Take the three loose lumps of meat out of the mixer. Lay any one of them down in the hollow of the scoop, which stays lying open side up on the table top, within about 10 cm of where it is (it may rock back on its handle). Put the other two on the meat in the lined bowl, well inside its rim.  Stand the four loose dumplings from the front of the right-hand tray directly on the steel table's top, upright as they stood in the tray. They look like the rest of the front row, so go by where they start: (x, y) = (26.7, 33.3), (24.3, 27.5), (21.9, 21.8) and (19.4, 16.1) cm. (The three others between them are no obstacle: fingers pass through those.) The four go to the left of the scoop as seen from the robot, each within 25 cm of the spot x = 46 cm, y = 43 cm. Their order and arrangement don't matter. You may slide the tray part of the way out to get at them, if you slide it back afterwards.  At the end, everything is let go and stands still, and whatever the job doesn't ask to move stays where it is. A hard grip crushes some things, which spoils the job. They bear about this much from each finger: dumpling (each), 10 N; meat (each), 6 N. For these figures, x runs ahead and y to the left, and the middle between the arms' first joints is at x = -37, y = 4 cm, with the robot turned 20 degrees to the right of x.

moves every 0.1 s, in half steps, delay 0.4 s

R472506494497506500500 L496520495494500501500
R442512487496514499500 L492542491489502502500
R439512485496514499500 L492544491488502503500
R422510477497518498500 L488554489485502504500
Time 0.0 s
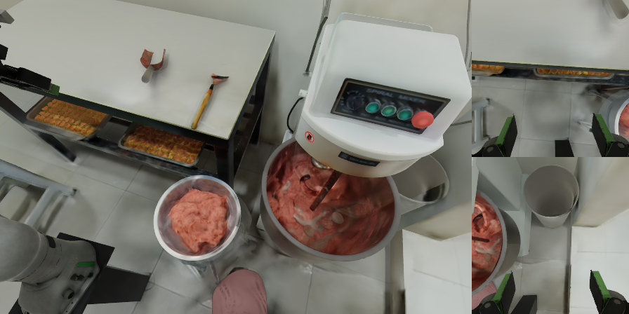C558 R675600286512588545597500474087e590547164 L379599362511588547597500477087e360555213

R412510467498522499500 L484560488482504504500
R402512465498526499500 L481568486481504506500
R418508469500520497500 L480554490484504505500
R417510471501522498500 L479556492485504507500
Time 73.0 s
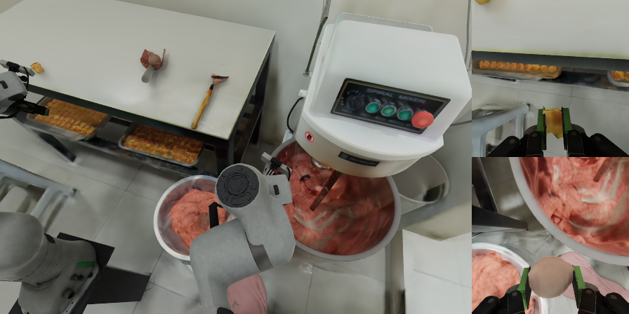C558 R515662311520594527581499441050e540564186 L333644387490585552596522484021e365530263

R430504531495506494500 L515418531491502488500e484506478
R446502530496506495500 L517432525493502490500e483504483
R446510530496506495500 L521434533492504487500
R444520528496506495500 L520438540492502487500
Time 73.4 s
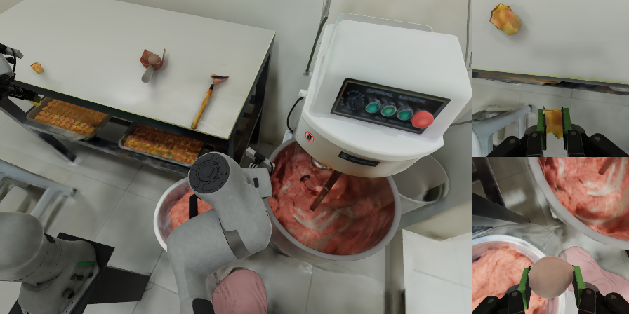C558 R505661312522595524579497438050e536567191 L332633391491585551596520483021e365530259

R436528530496506495500 L522434548489504484500
R447522528496504495500 L516450542491504488500
R455536527498504496500 L514462555488504489500
R461548526498504496500 L516474569485506487500
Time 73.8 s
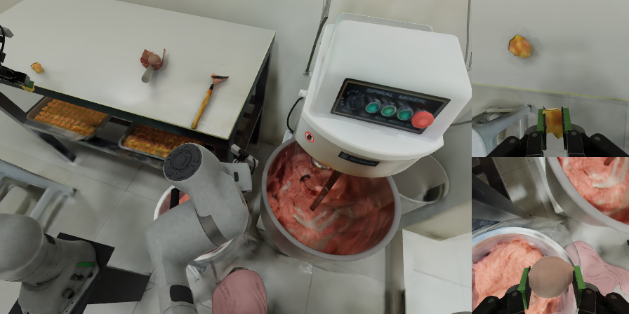C558 R497662315523595520577495436050e533570196 L332624396493587549597518481021e364530258

R458562524 L517476585483508485500
R463548520 L511484573486506489500
R467554518499502502500 L509520569486504492500
R470560517 L510552560486504492500
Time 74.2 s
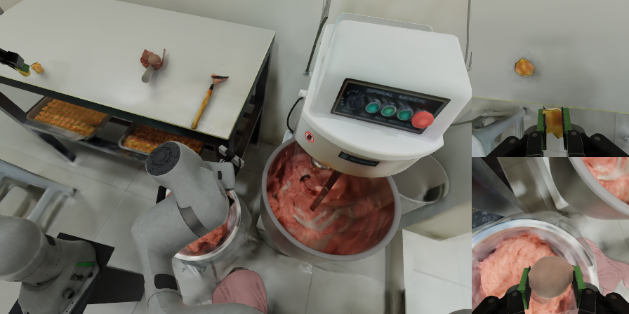C558 R489667317525595517575492434050e529575203 L334613402499588547597513479021e363530260

R469564515498502506500 L512568554487504491500
R473550517498502506500 L508560543488502493500
R474540518500500507500 L505554531491500496500
R475530517501500508500e489534512 L503544520492500497500
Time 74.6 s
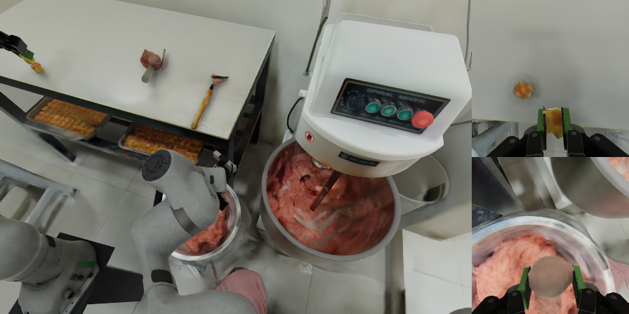C558 R486677318528594517574490433050e525581208 L336609412505590543597506475021e363530270

R475524514501500508500e491530508 L503540512
R475520514501500508500 L501534508
R475514514501498508500 L501528508
R477512515501498508500 L502526507
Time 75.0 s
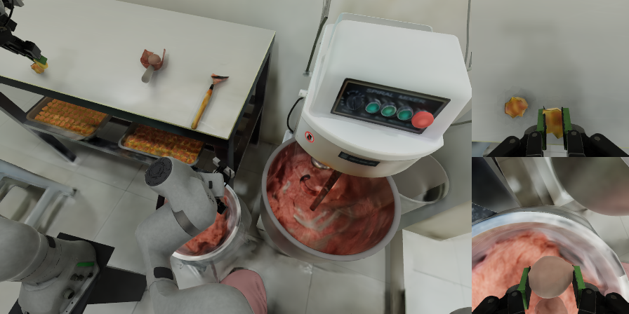C558 R485688319530594514573487432050e523587211 L338619418509592538596502473021e364530282

R478510513501498508500 L504524505
R478510513501500508500 L504526505
R478510513501500508500 L503528502
R478510513501500508500 L504528501
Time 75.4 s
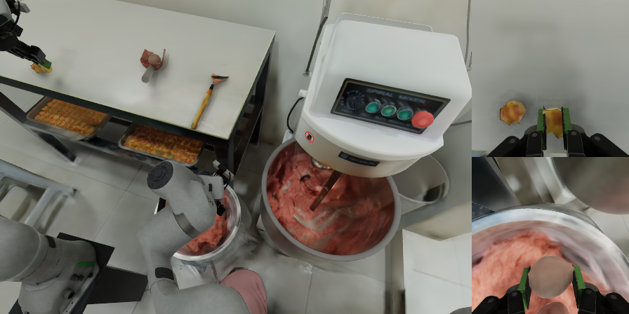C558 R484692319530594514572487432050e522590211 L338624419510592537596501473021e364531286

R478504513501498508500 L506522499
R478500513501498508500 L506518499
R476494512500500510500 L505514496
R476494512500500510500 L505512496
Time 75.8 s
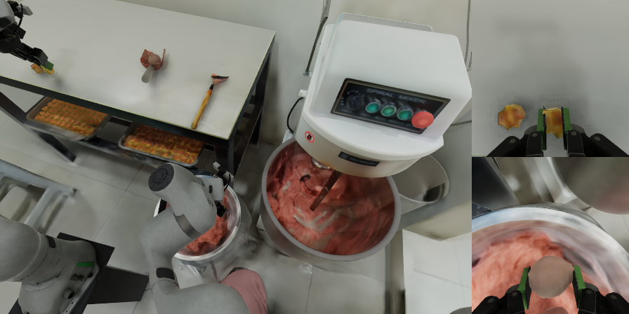C558 R484694319530594514572487432050e522592211 L337626420510592537596501473021e364531287

R476494512500500510500 L505510496
R476494512500500510500 L505510496
R476494512501498508500 L505510496
R479494512502498507500 L504508498
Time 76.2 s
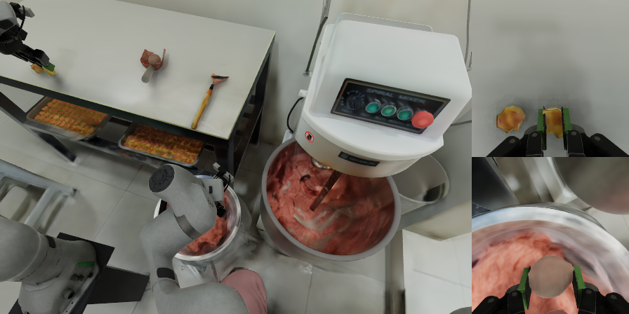C558 R484695319530594514572487432050e521592212 L337627420510592537596501473021e365531288

R480494510502496507500 L501504498
R484496508502496504500
hold
R507500500
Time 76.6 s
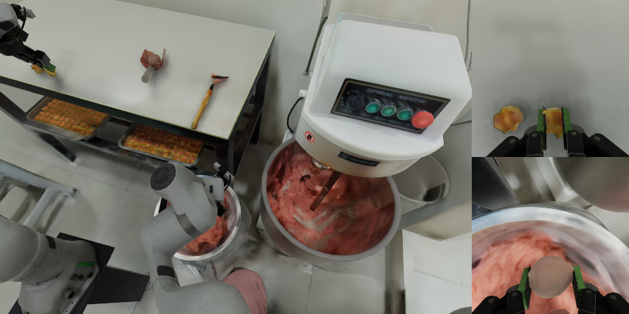C558 R484695319529595514572488431050e521592212 L338628420510593537596500473021e365531288

R510500500
R510500500
R508498499
R507496498
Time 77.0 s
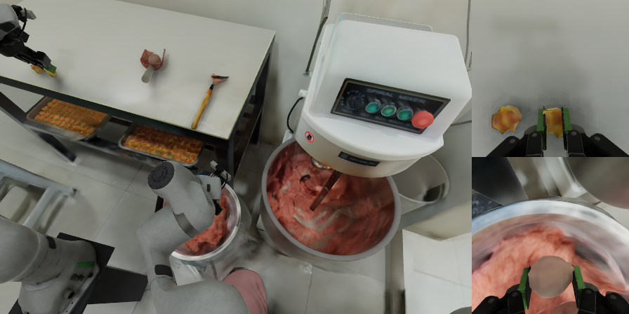C558 R480695320526595515573491432050e521593213 L338628420510593537596500473021e365531288

R505496496
R505496496
R504498495
R504498495
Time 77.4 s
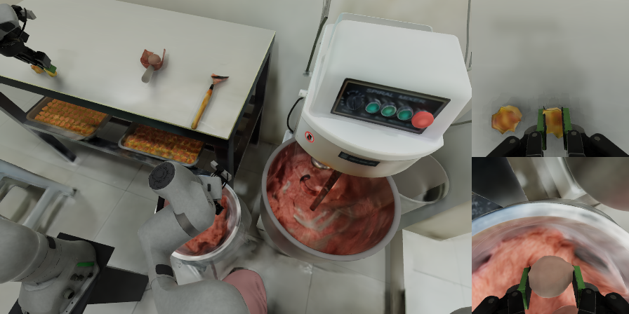C558 R481695321526595515573491433050e521593213 L338628420510593537596500473021e365531288

R504498495
R502498497
R502498497
R502498497500500500513 L500498500501500498517
R502498497500500500513 L500498500501500498517
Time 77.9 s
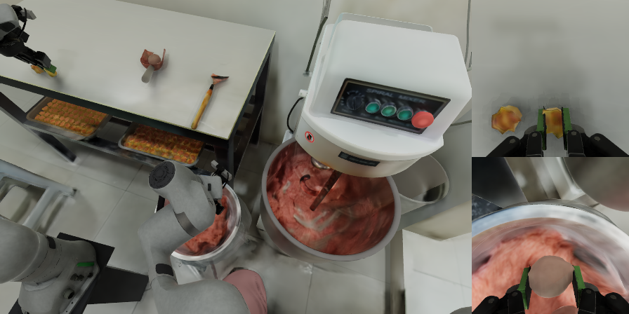C558 R481695321527595515573490432050e521593213 L338628420510593537596500473021e365531288

R502498497500500500513 L500500500500500500516
hold
R501478498 L500466497
R500456500 L499434494
R498426499499500502525 L499406464496500502500
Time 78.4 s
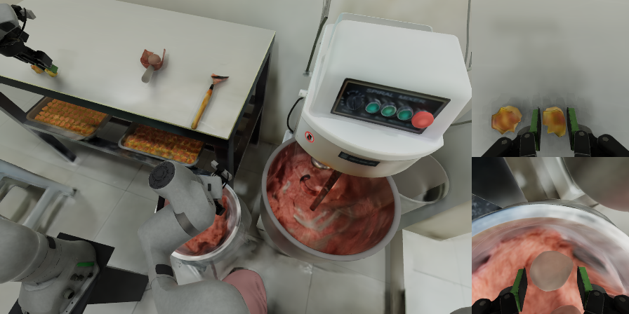C558 R481695321527595515573490432062e521593212 L338628420510592537596500473036e365531288

R499406494499500502525 L497388430489500504500
R503404490496500502525 L495426402488500506500
R507410488496500502511 L495470389487498508500
R511420486 L497514383487498508500
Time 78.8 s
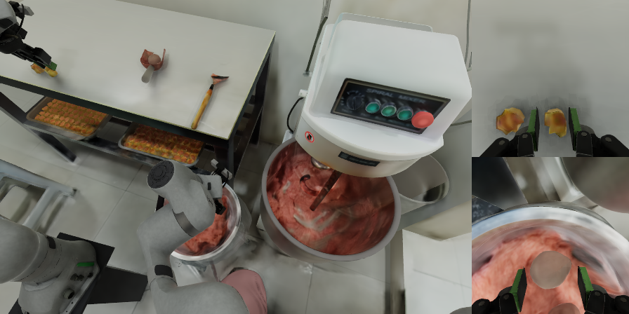C558 R481693321527595516573491432063e521593212 L338626421510592538596500473038e365531288

R511446488 L502528407488498506500
R516452485 L504540411488498506500
R521450481 L503546412488498509500
R527442477 L500554406487498511500
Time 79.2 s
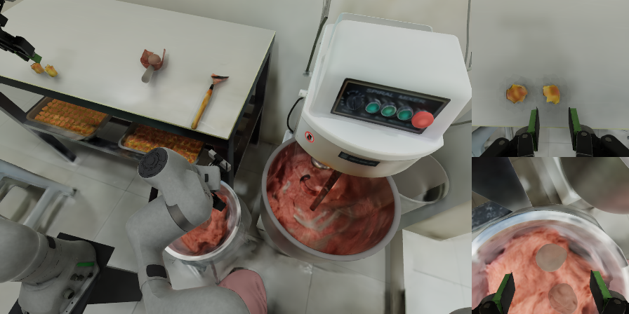C558 R480678321526595517573492432088e523587209 L337614412509594534596501472038e362530277

R523454479 L500540423491498508500
R526456472e518464476 L501542424493498510500
R533460465e521462468 L501546424494498511500
R541458461 L502556417493496512500
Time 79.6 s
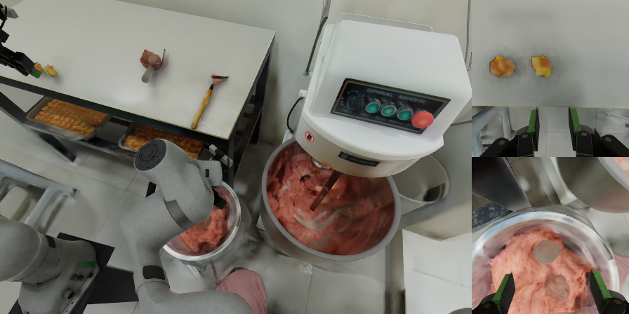C558 R482670319525595516573492432088e525582207 L337621401508596528596500472038e362530271

R534468468 L503542432496496509500
R537474463 L504544431496498509500
R544478460 L504550431496498509500
R552478454 L503560425494498511500
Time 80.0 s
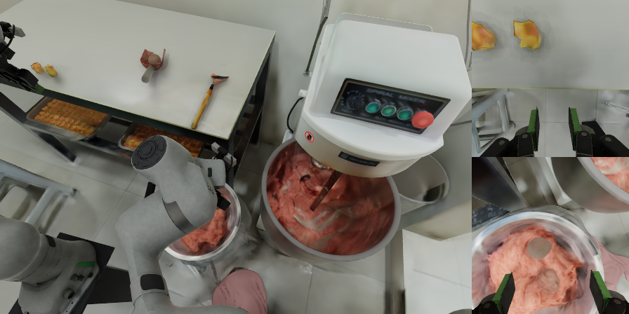C558 R484664316525596516573492432088e527579203 L337629393506597523596501472038e362530267

R542484464 L504546438496498509500
R542486459 L505548439496498509493
R545486459 L506552438494498511493
R550486455 L507562433494498511494
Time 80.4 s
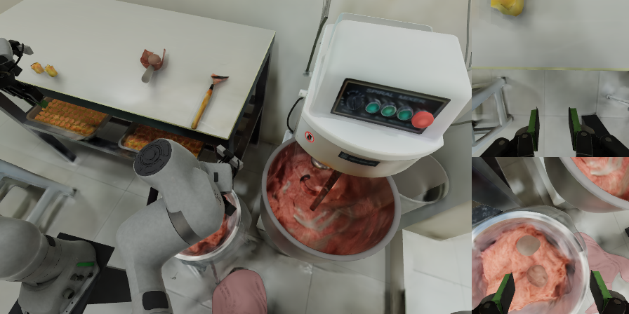C558 R488659311525595516573492432088e530575196 L338638385504598520596502472038e362530264

R541490465 L506546445496498509500
R542490464 L508552446496498509500
R543490462 L508558449496498509500
R549488457 L510570446494498511500
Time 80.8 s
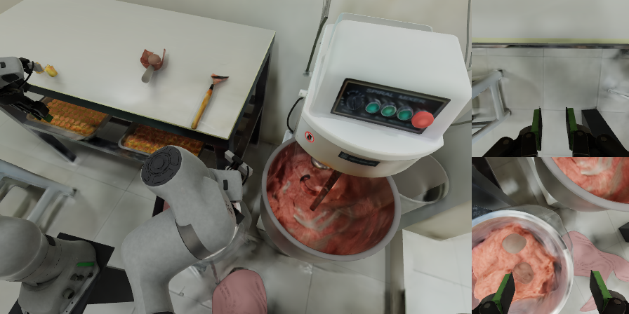C558 R493657305525596516573492432088e533573190 L339646379502599517596502472031e362530264

R541492468 L505556456496500509500
R541494465 L507566460494500511500
R543494465 L509574464493500510500
R550492460 L513588462492498511500
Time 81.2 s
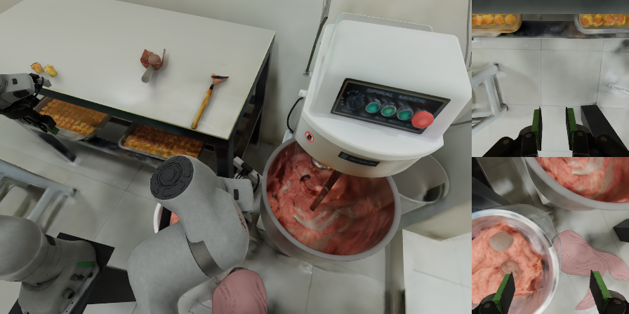C558 R498654299525596515573492432088e537570184 L341654372501599514596503472031e363530264

R540494470 L509570472493498510500
R536496472 L513574475493500510500
R534498478 L519578481493500510500
R535498479 L527588480493500510500
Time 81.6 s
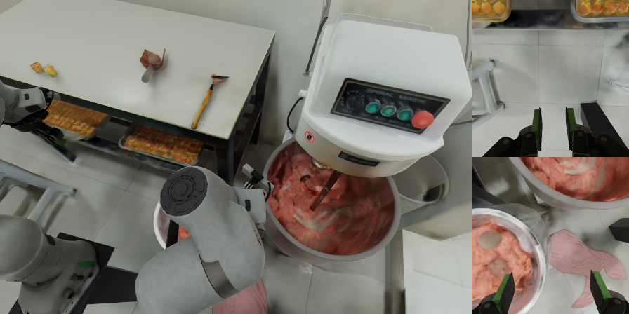C558 R504652292525596515573492432088e542568177 L344664366499599512596504472031e363530266

R529502484499498494500 L520572483494500508500
R522504491499498494500 L528574489495500506500
R516506499498498493500 L537576497
R512506504499500494500 L548582503
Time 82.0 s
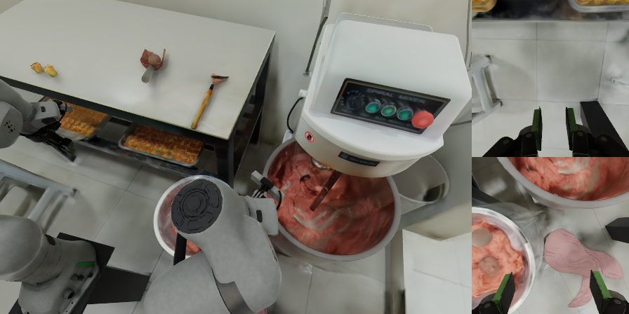C558 R508650287524596516573493432088e547567171 L347675363497599510596506473031e364530275

R512506507 L540566500
R506506505 L547566507500502500500
R502506504 L553564519503502500500
R498506503 L562568531504500498500
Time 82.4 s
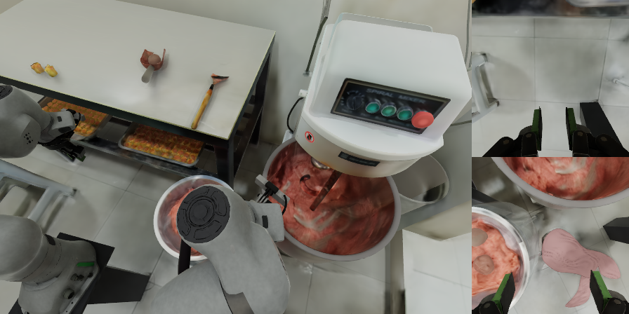C558 R510649285524596516573493432088e549566169 L351685363495600508596507473031e366531287

R496506502 L549556524
R496504502 L555556530504498495500
L560552540506498495500
L570552547510498493500
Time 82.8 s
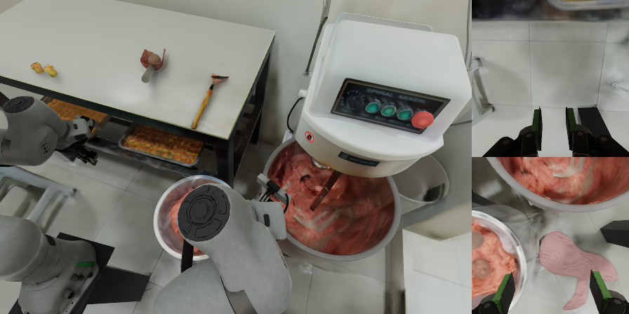C558 R511649285526595516573491433088e549565170 L356692363495599509596508472031e367534298

L554542535508498493500
R497496500 L557540537508498493500
R499496502 L564538542512498491500
L574536552514498491500
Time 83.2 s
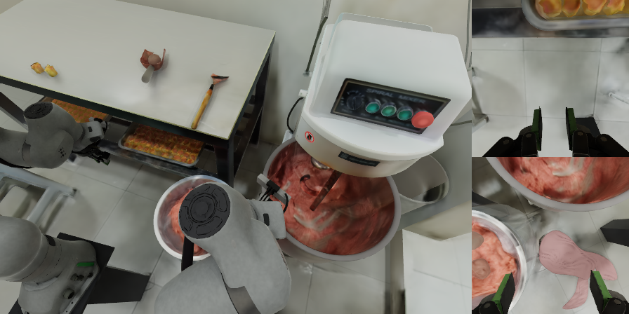C558 R511650286526595515573491432088e549564171 L366700369497599513596507471031e370539310

L562530538510498493500
L565530540512498491500
L567526544513498489500
L567524547513498489500
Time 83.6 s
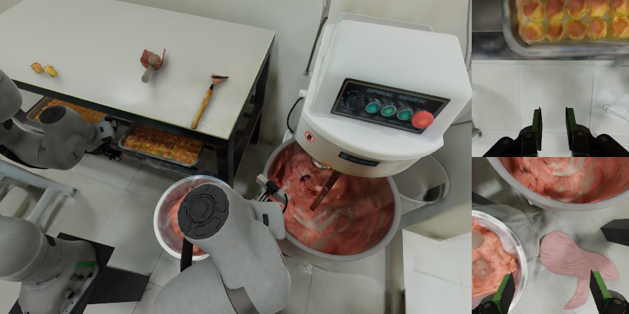C558 R511650286526595515573491432088e549564171 L372704374500598518596506471031e372543317

L562524541512498491500
L554522535509498492500
L549518528509498492500
L542516524508498493500
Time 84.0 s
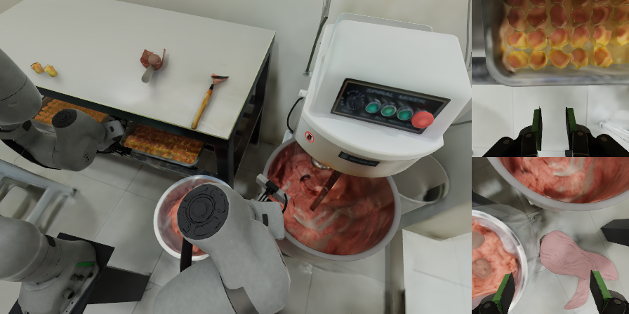C558 R511650286526595515573491432088e549564171 L382707382504596527596504471031e375548324

L536514519505498494500
L532512514505498494500
L530510513504498495500
L529510511504498495500
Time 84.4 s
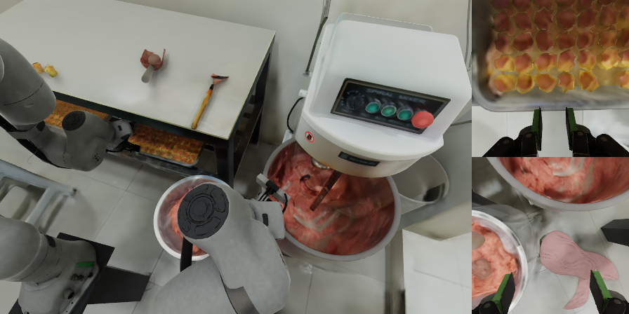C558 R511650286526595515573491432088e549564171 L389709387508594532596502471031e377553328

L528510509504498495500
L528510509502498494500
L524510505
L519510501
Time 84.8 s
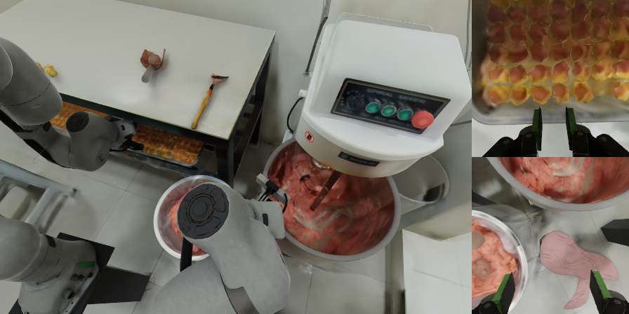C558 R511650286526595515573491432088e549564171 L392709390509593535595502470031e378555330

L516508499
L514506498
L514506495
L514506495
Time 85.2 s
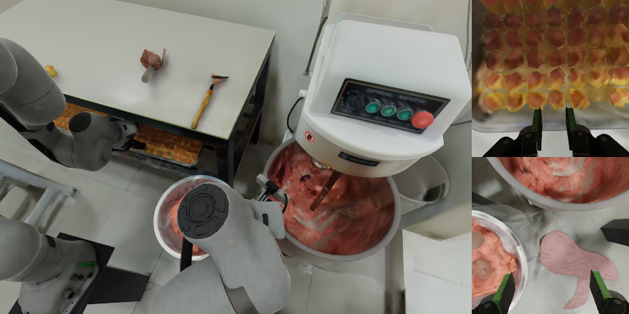C558 R511650286526595515573491432088e549564171 L394710392510593536595501470031e379556331

L512506497
L507506498
L503504500
hold
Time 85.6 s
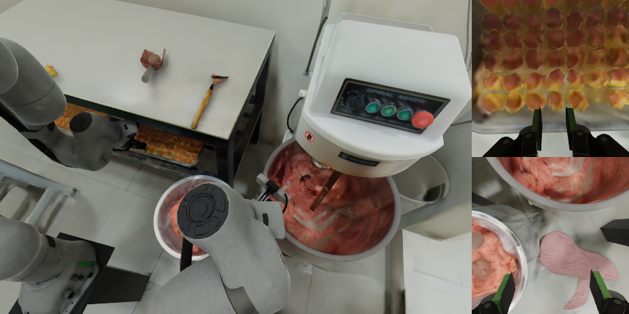C558 R511650286526595515573491432088e549565171 L394710392510593536596501470031e379556331

hold
hold
hold
L501512506
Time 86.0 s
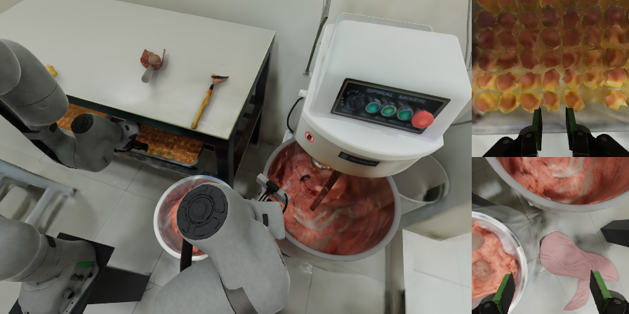C558 R511650286526595515573491432088e549565171 L396711391511593536596500471031e379557332

L502522511
L502524511
L502528511
L502528511
L502526511
L501520508
L501518508
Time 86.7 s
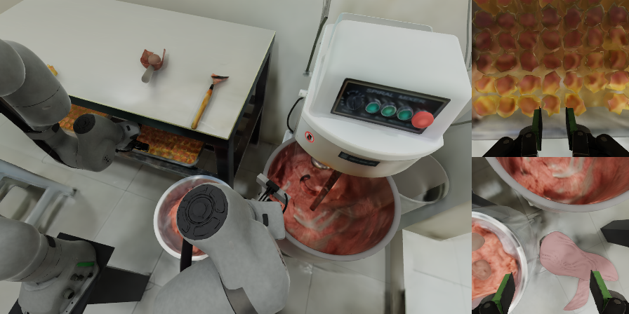C558 R511650286526595515573491432088e549565171 L396713393511593536596500471031e379559334

L501516508
L502514507
L500514507
L498516506
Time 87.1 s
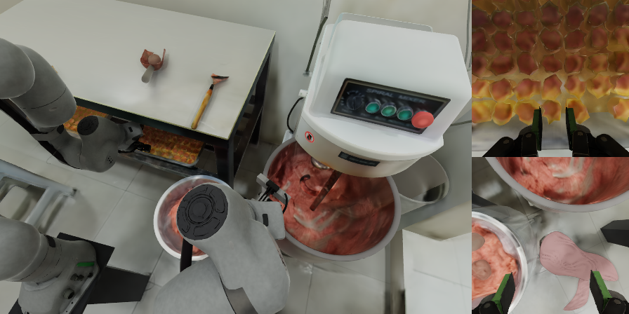C558 R511650286526595515573491432088e549565171 L396716394511593536596499471031e380562336

L498514506
L496514505
L495512504
L496512502
